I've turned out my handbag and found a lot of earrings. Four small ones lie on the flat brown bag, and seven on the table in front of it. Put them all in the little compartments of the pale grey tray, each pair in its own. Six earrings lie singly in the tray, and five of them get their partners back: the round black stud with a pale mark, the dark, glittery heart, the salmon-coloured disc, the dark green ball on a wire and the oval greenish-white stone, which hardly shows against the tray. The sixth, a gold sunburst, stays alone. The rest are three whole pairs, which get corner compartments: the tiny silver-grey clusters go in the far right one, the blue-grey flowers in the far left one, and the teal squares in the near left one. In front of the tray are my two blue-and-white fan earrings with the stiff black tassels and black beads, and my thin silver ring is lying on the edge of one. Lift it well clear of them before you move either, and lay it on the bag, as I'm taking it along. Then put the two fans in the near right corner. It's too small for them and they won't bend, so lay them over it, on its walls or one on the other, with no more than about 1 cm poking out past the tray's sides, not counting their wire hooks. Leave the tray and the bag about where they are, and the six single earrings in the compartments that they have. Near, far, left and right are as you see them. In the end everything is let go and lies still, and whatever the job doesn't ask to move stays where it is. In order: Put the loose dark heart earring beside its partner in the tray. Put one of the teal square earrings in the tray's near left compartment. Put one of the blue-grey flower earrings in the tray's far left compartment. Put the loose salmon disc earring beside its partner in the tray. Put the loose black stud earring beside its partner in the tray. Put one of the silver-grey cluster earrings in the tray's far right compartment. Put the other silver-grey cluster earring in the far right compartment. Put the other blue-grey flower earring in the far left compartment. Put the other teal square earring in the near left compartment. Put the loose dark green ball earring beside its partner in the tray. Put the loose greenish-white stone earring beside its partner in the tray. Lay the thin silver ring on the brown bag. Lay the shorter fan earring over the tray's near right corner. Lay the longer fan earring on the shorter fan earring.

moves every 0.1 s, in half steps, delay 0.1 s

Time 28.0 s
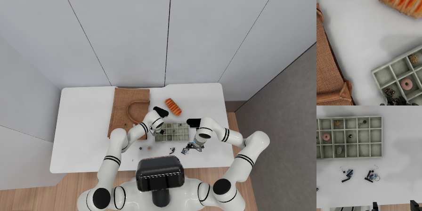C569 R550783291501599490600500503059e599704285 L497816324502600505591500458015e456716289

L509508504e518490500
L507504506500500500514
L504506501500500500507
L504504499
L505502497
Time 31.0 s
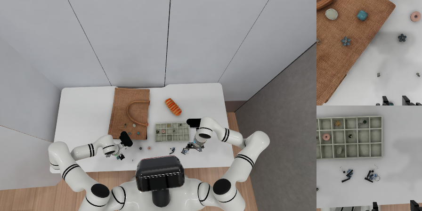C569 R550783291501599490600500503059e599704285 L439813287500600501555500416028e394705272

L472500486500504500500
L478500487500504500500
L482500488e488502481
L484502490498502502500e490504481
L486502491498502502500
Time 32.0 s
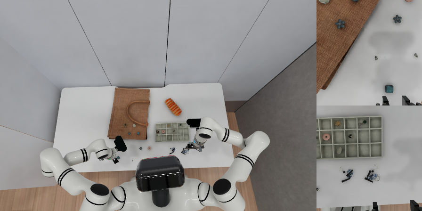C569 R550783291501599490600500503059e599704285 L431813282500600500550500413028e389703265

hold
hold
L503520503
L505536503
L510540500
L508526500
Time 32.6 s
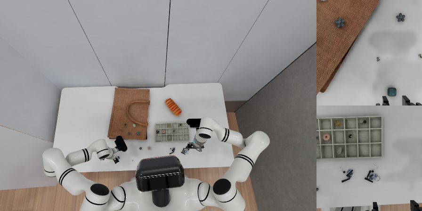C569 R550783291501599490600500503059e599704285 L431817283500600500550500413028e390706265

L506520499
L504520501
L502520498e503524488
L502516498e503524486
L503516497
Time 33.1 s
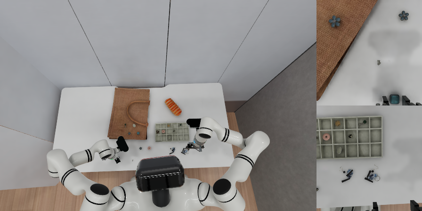C569 R550783291501599490600500503059e599704285 L432823283500600500549500413028e392711265

L502516498
L502512500
L502508498
L502506500500502500472
L502506498500502500472
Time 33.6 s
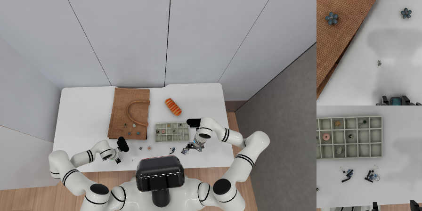C569 R550783291501599490600500503059e599704285 L432825283500600500549500413023e392713264

L500502500500500500483
L502502500500500500484
L502502500500500500484
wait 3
L506468501
L509434504
L529436518
L545454528
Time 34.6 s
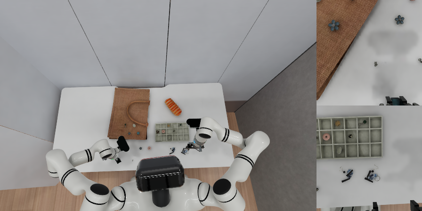C569 R550783291501599490600500503059e599704285 L434818283500600499550500413017e392710266

L561464530
L569478531
L571492532
L573498532e556532537
L549498521e537524520
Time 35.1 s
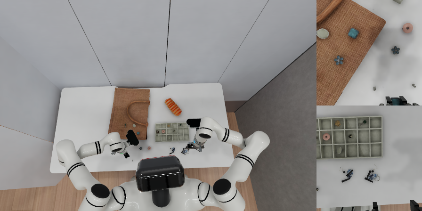C569 R550783291501599490600500503059e599704285 L448812291499600500550500413017e401711276

L550500517
L556500524
L575498533
L551498521
L549498519
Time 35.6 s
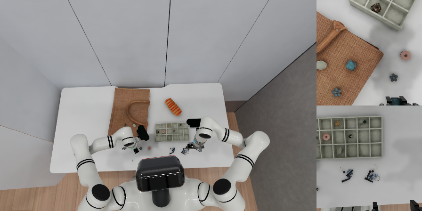C569 R550783291501599490600500503059e599704285 L463812297500600500549500413017e415716284

L556500524
L573498530
L549498519
L549498519
L558500525
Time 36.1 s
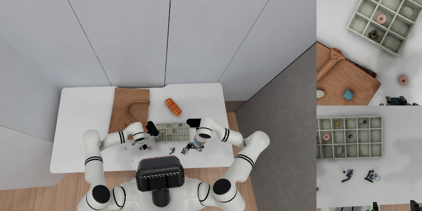C569 R550783291501599490600500503059e599704285 L475812303499600500550500413017e427716288

L574498528
L550498517
L550500517
L551504521
L557502519
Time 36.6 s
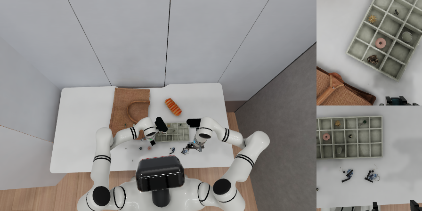C569 R550783291501599490600500503059e599704285 L489813310499600500549500413017e441716291

L546502514
L534502512
L523508507
L518514504
L514514501
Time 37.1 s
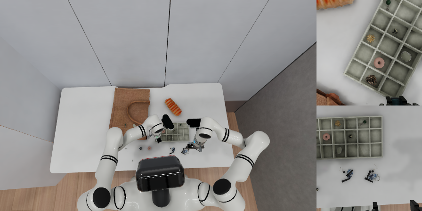C569 R550783291501599490600500503059e599704285 L496815313499600500549500413017e451716290

L512512501
L512512501
L512512501
L510508500
L506504499500500500514e507490504
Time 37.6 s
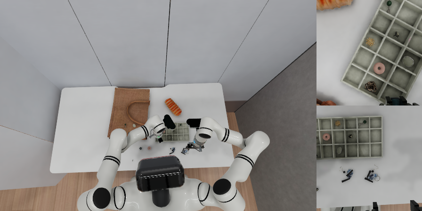C569 R550783291501599490600500503059e599704285 L498817313499600500549500413017e454717289

L506504499500500500507e505488505
L502502502
hold
hold
hold
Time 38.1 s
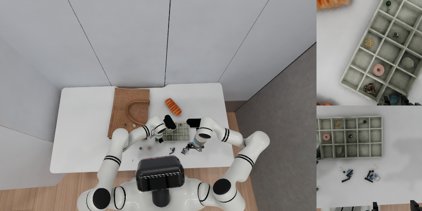C569 R550783291501599490600500503059e599704285 L498818313499600500549500413024e454716290

hold
L489470494500504498504
L474442486500508498500
L447460480500510502500
L432488475500510502500
L429502470500510502500
L431504471500510500500
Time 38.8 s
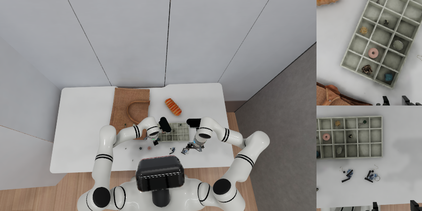C569 R550783291501599490600500503059e599704285 L489811308500600500542500409027e441713292

L433506469500510500500
L440506473500508500500
L459506481500506500500
L468504487500506500500
L470504487
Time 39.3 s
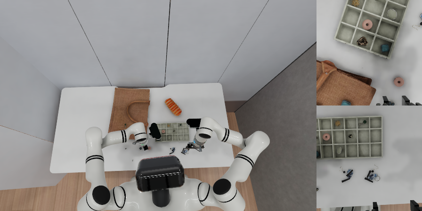C569 R550783291501599490600500503059e599704285 L476812301500600500535500406027e426713290

L472504488502504500500
L478502489
L481502492500504500500
L483502494
L485502495
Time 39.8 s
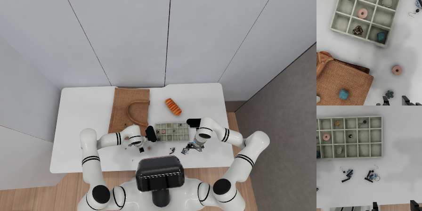C569 R550783291501599490600500503059e599704285 L470813298500600500531500405027e421712288

L487502493500502500500
L485502495
L489502496
L494502499
hold
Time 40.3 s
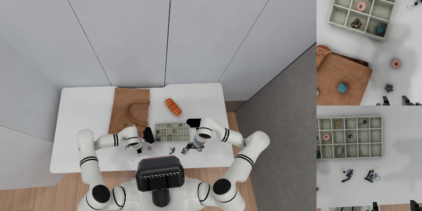C569 R550783291501599490600500503059e599704285 L467813297500600500531500405027e418713287

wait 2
L503520503
L507536504
L508540500
L508524500
L504520499
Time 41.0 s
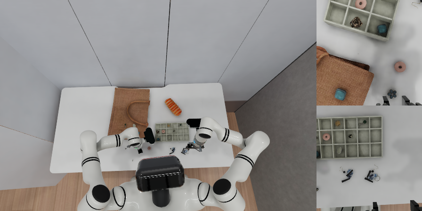C569 R550783291501599490600500503059e599704285 L468819298500600500531500405027e420716286

L504520501
L502520498
L502516498
L502516498
L502516500
